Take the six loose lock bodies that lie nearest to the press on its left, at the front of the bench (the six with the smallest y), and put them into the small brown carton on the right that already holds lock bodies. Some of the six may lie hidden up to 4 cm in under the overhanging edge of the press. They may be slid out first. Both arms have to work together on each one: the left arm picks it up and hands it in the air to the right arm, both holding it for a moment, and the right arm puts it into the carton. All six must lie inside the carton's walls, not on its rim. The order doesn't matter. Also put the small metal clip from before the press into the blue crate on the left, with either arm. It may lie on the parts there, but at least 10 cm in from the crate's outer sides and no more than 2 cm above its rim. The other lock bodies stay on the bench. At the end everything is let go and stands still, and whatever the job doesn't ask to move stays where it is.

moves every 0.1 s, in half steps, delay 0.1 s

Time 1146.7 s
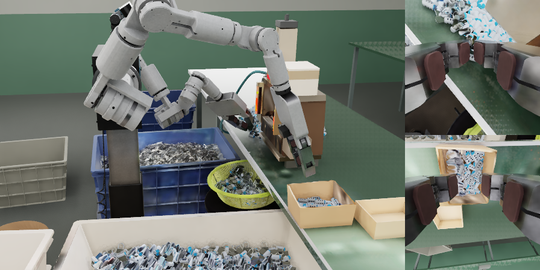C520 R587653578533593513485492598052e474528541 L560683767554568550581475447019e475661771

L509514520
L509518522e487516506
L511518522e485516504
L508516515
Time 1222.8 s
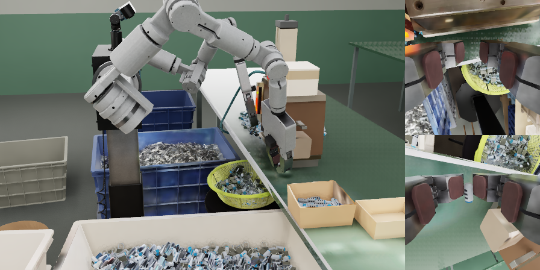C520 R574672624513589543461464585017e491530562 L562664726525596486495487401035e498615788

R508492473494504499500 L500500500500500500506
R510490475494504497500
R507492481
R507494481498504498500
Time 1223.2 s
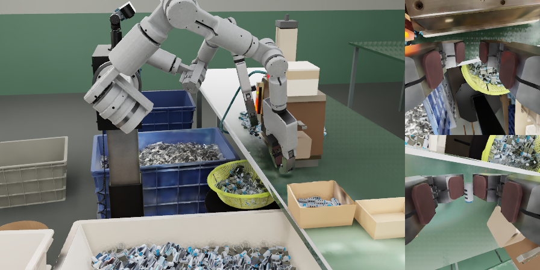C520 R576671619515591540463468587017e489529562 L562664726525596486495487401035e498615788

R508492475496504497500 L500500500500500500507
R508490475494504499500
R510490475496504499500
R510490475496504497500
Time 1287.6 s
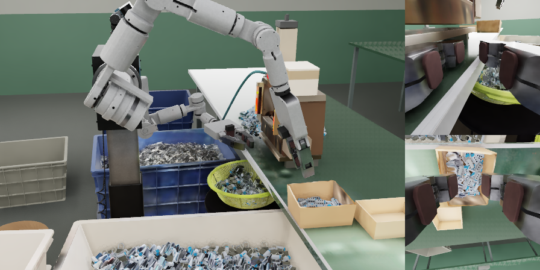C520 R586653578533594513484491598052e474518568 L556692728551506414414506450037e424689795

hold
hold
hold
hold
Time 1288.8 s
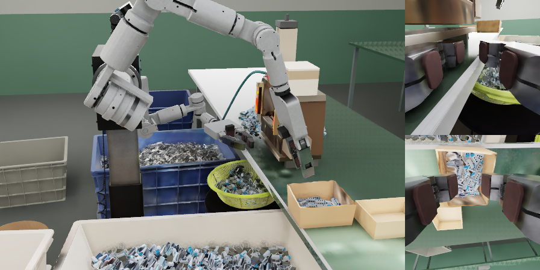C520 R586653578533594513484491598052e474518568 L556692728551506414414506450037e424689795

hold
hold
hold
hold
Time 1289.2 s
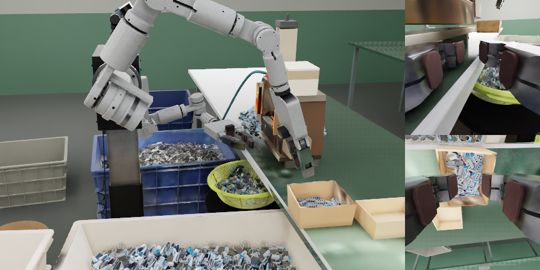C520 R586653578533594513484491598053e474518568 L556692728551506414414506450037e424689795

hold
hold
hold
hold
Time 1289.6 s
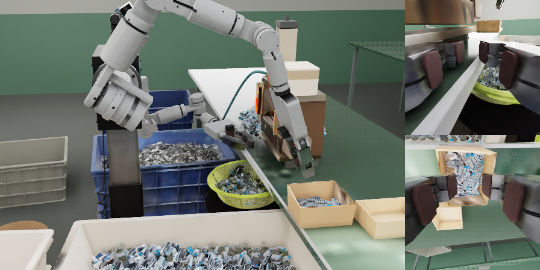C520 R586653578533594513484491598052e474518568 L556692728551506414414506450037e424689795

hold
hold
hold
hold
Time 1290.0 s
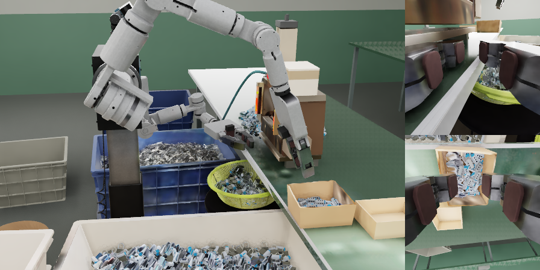C520 R586653578533594513484491598051e474518568 L556692728551506414414506450037e424689795

hold
hold
hold
hold
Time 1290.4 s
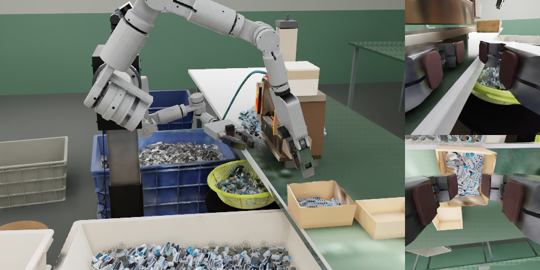C520 R586653578533594513484491598052e474518568 L556692728551506414414506450037e424689795

hold
hold
hold
hold
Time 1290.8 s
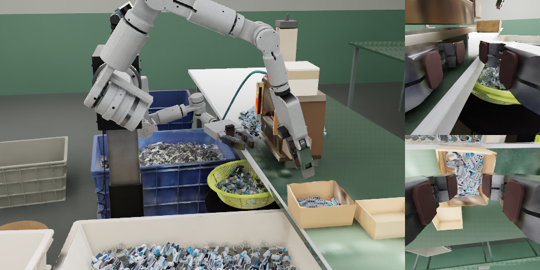C520 R586653578533594513484491598053e474518568 L556692728551506414414506450037e424689795

hold
hold
hold
hold
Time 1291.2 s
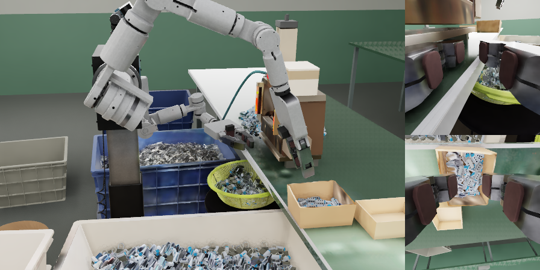C520 R586653578533594513484491598052e474518568 L556692728551506414414506450037e424689795

hold
hold
hold
hold
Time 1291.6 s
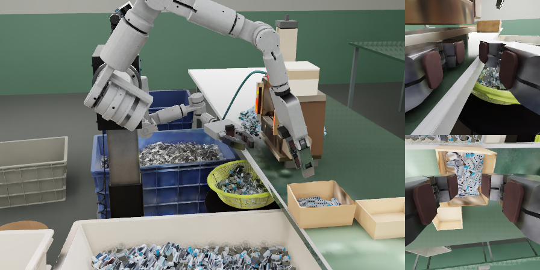C520 R586653578533594513484491598052e474518568 L556692728551506414414506450037e424689795

hold
hold
hold
hold
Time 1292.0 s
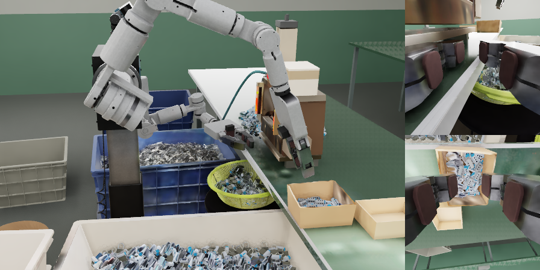C520 R586653578533594513484491598053e474518568 L556692728551506414414506450037e424689795

hold
hold
hold
hold
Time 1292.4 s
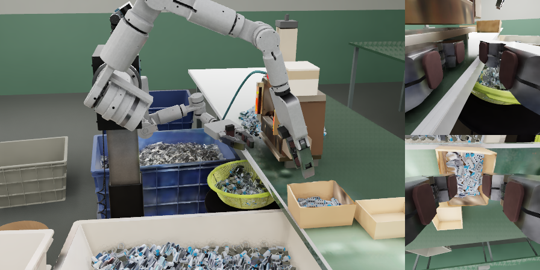C520 R586653578533594513484491598053e474518568 L556692728551506414414506450037e424689795

hold
hold
L503502496
L505504495
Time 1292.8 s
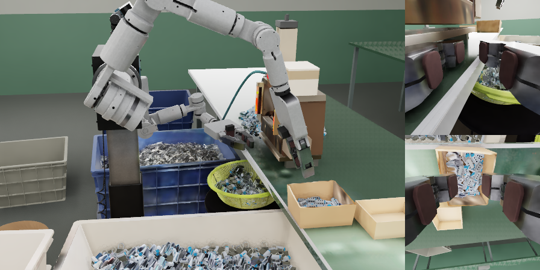C520 R586653578533594513484491598051e474518568 L556692728551506414414506450037e424689795

L505502493
L507500491
L510500489
L510500489
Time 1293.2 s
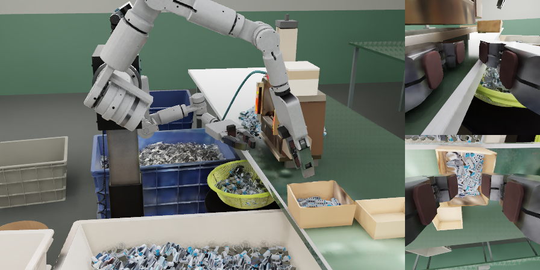C520 R586653578533594513484491598052e474518568 L557692727551506414414506450037e426688794

L510500489
L510500489
L508500489
L508498489
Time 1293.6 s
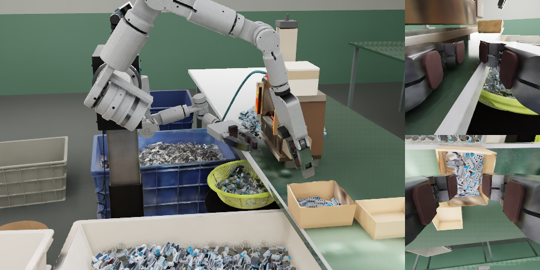C520 R586653578533594513484491598053e474518568 L560692725551506414414506450037e427688793

L510500489
L509500491
L505500493
L505498495
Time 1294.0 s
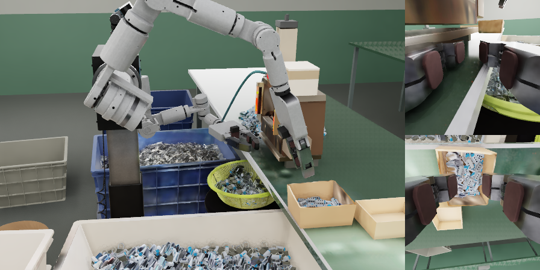C520 R586653578533594513484491598052e474518568 L561692723551506414414506450037e429688792

L500496498
L495494503
L495490505
L495486505
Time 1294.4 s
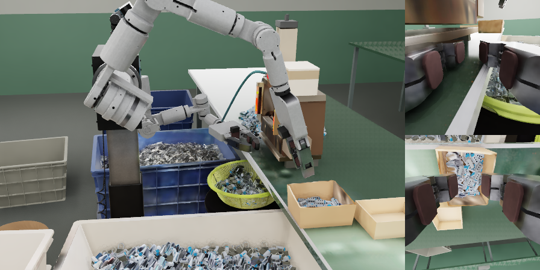C520 R586653578533594513484491598052e474518568 L561691722551506414414506450037e429688792

L495490503
L494494499498500502500
L492496499
L494496501
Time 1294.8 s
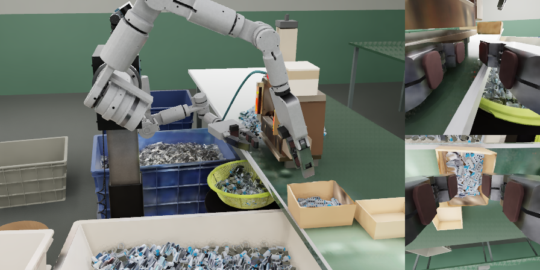C520 R586653578533594513484491598053e474518568 L560690722550506414414506450037e428688792

L494496501
L494498499
L496498499
L496496499500500502500
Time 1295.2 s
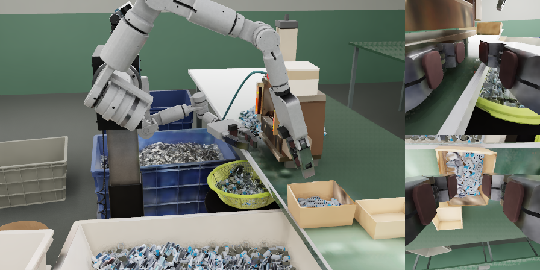C520 R586653578533594513484491598052e474518568 L559689722550506414414505450037e427688791

L496496499
L496498501
L496498501
L496498499498500502500
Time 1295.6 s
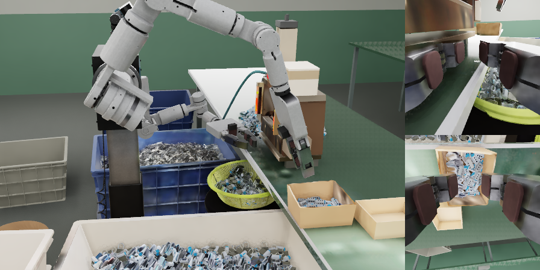C520 R586653578533594513484491598051e474518568 L558688722550506414414505450037e426688791

L496498499
L496498499
L496496499
L496496501
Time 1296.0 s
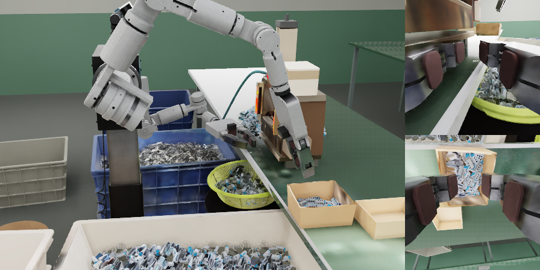C520 R586653578533594513484491598052e474518568 L557688722550506414414504450037e426689791

hold
hold
hold
hold
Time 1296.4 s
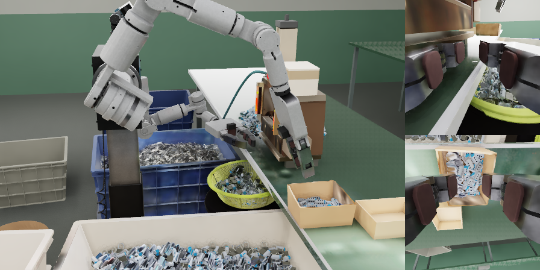C520 R586653578533594513484491598053e474518568 L557688722550506414414504450037e425689791

hold
hold
hold
hold
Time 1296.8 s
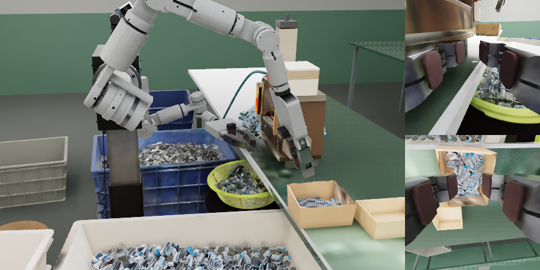C520 R586653578533594513484491598052e474518568 L557688722550506414414504450037e425689791

hold
hold
hold
hold
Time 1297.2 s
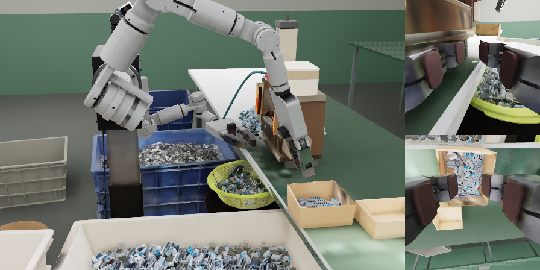C520 R586653578533594513484491598052e474518568 L557688722550506414414504450037e425689791

hold
hold
hold
hold
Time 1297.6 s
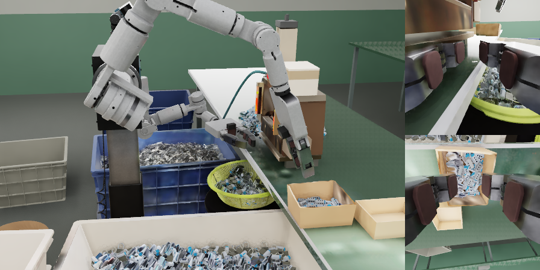C520 R586653578533594513484491598053e474518568 L557688722550506414414504450037e425689791

hold
hold
hold
hold
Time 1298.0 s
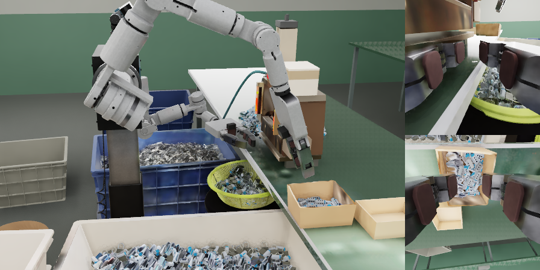C520 R586653578533594513484491598052e474518568 L557688722550506414414504450037e425689791

hold
hold
hold
hold
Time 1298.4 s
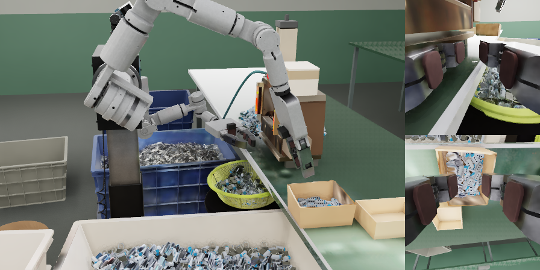C520 R586653578533594513484491598051e474518568 L557688722550506414414504450037e425689791

hold
hold
hold
hold
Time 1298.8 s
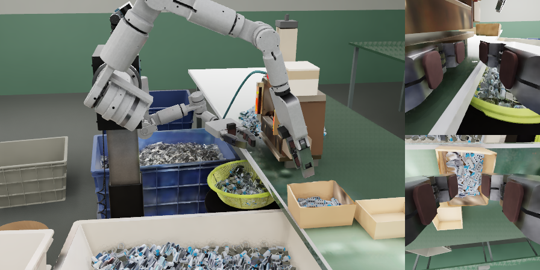C520 R586653578533594513484491598052e474518568 L557688722550506414414504450037e425689791

hold
hold
hold
hold
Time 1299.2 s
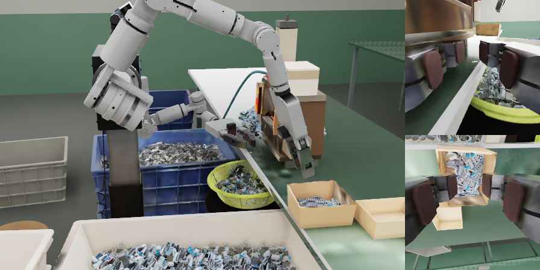C520 R586653578533594513484491598053e474518568 L557688722550506414414504450037e425689791

hold
hold
hold
hold
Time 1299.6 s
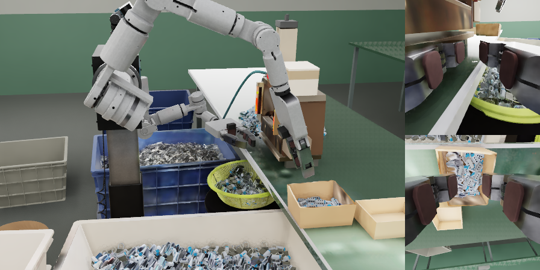C520 R586653578533594513484491598052e474518568 L557688722550506414414504450037e425689791

hold
hold
hold
hold
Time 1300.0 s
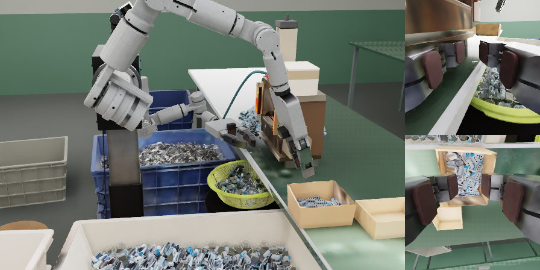C520 R586653578533594513484491598052e474518568 L557688722550506414414504450037e425689791

hold
hold
hold
hold
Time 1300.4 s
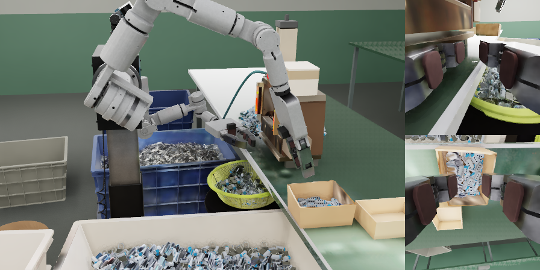C520 R586653578533594513484491598053e474518568 L557688722550506414414504450037e425689791

hold
hold
hold
hold
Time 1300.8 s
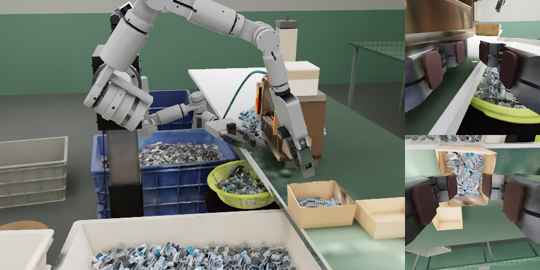C520 R586653578533594513484491598052e474518568 L557688722550506414414504450037e425689791

hold
hold
hold
hold
